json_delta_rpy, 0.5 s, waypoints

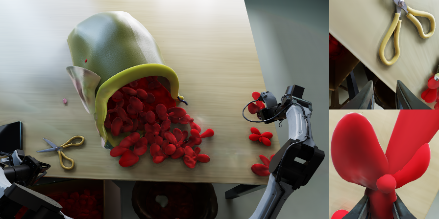R 521 -401 47, 35 15 -93, 39 -92 0, 23. L 228 515 100, 35 -26 -90, 75 -51 43, 27. Camera 61 53 916, 48 1 -88, 3 -100 1

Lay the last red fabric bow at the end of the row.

{"right": {"position": {"x": -2.4, "y": -10.3, "z": -26.5}, "rotation": {"roll": 0.6, "pitch": 1.0, "yaw": -1.1}, "grip": 0.18}, "left": {"position": {"x": 0.0, "y": 0.1, "z": 0.1}, "rotation": {"roll": 0.1, "pitch": 0.0, "yaw": 0.0}}}
